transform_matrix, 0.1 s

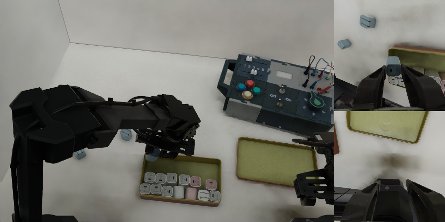R 105 -297 143, 0 0 -100, 1 -100 0, 52. L 251 79 91, 5 38 -92, -9 -92 -38, 29. Camera -110 44 820, 57 0 -82, 0 -100 0
right matrix: 1.000 0.010 -0.003 0.105 0.010 -1.000 -0.004 -0.297 -0.003 0.004 -1.000 0.143; gripper: 0.052
left matrix: 0.994 -0.095 0.048 0.251 -0.106 -0.919 0.381 0.079 0.008 -0.384 -0.923 0.091; gripper: 0.029

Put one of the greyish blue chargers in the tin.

right matrix: 1.000 0.010 -0.003 0.106 0.010 -1.000 -0.004 -0.297 -0.003 0.004 -1.000 0.143
left matrix: 0.994 -0.100 0.044 0.248 -0.109 -0.912 0.395 0.081 0.000 -0.397 -0.918 0.089; gripper: 0.015
